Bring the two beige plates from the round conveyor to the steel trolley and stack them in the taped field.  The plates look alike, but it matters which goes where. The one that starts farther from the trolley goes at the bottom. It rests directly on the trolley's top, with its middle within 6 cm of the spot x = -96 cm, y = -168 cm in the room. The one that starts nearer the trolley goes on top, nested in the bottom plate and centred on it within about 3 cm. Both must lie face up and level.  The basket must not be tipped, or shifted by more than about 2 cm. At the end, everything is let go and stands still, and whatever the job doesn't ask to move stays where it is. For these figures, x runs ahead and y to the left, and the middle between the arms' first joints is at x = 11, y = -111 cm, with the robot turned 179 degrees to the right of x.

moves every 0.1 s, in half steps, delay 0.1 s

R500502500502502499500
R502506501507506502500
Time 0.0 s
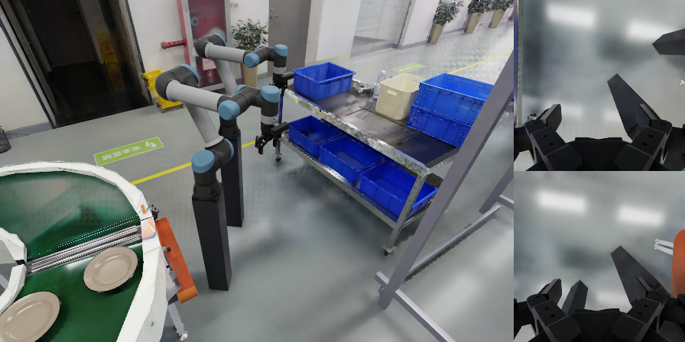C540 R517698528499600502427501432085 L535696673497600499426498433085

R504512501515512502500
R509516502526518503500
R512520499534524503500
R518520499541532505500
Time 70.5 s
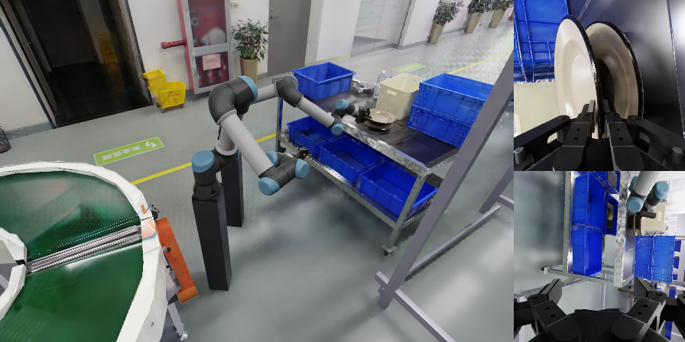C540 R567721536566548558535412532085 L705752709583549526453587485008

L502514499
L502510499
L500510500
L500504500
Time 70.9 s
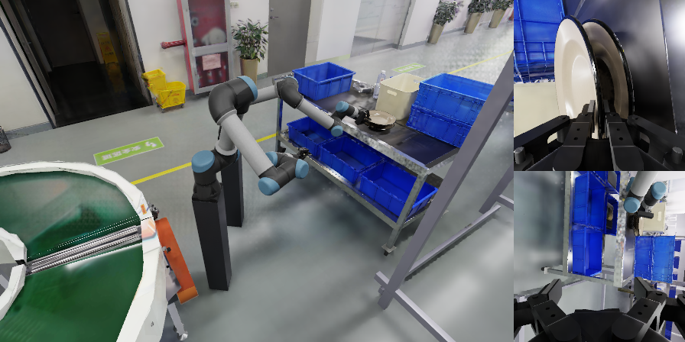C540 R567721536566548558535412532085 L705755709583549526453587485008

hold
L500500500499500498514
L500500500499500498512
L500500500499500498512
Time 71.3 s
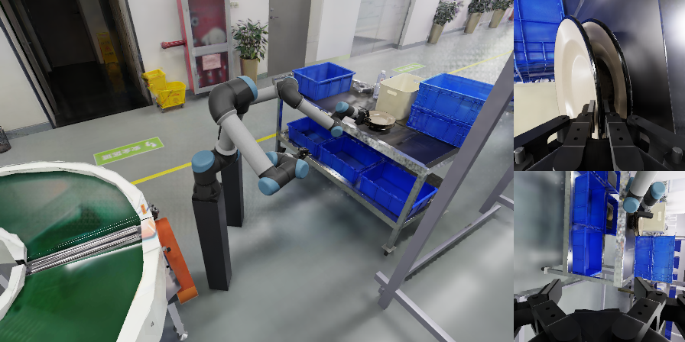C540 R567721536566548558535412532085 L705755709584548526454588485018

hold
hold
hold
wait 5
L491496496
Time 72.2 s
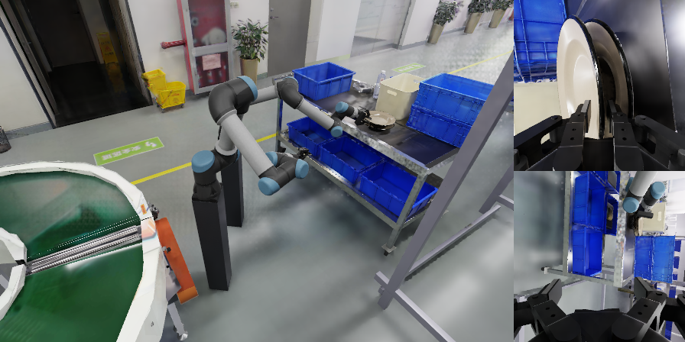C540 R567721536566548558535412532085 L705755709584548526455588485020

L481490493
L473482491
L474476489
L474474489
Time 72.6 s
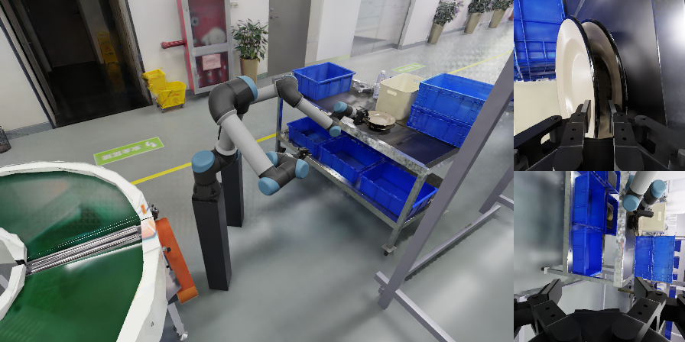C540 R567721536566548558535412532085 L701754708583549526454587485020

L475470486
L478470488
L482464488
L485462492
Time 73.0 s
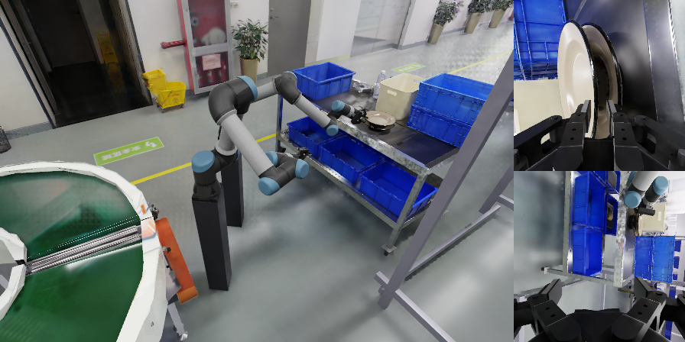C540 R567721536566548558535412532085 L697751707583549526454587485020

L487462491
L492460492501500498540
L494456493501500498540
L496450495499500498540
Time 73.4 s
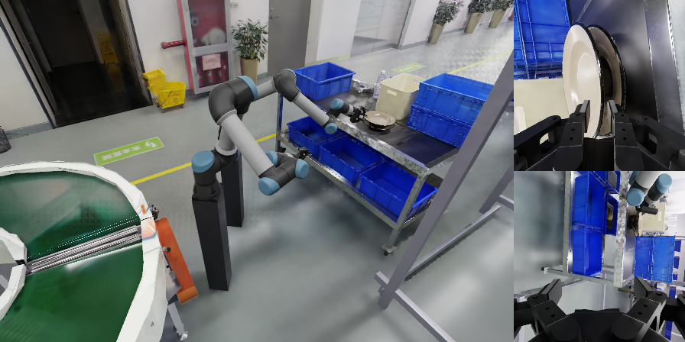C540 R567721536566548558535412532085 L695747706583548526454587485035

L494452493499500498540
L496460493499500498537
L498474494501500498524
L501482496500500500512
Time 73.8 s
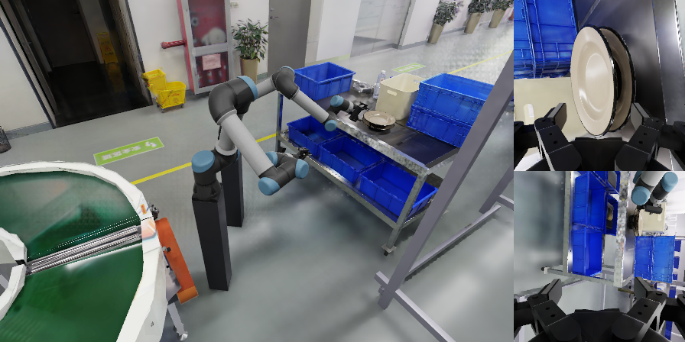C540 R567721536566548558535412532085 L694742706583548526454588485085

L501486496
L501486496
L501486498
L501486498
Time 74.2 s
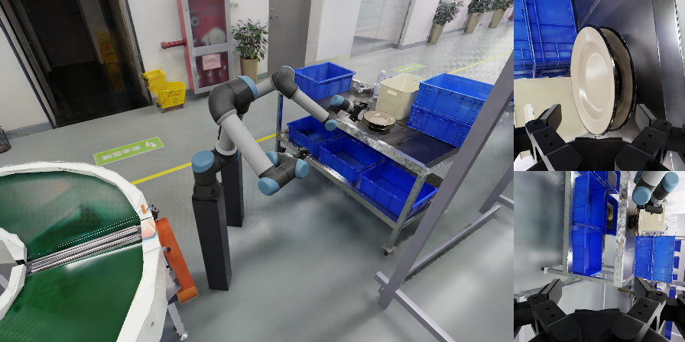C540 R567721536566548558535412532085 L694742706583549527454587485085

L501490498
L501492498
L501496498
hold
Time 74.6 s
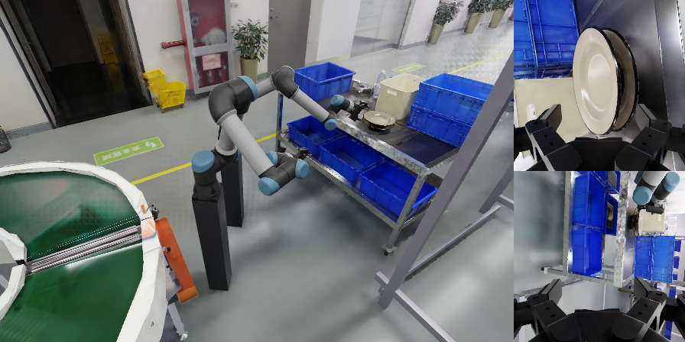C540 R567721536566548558535412532085 L694740705583549526454587485085

hold
hold
hold
hold
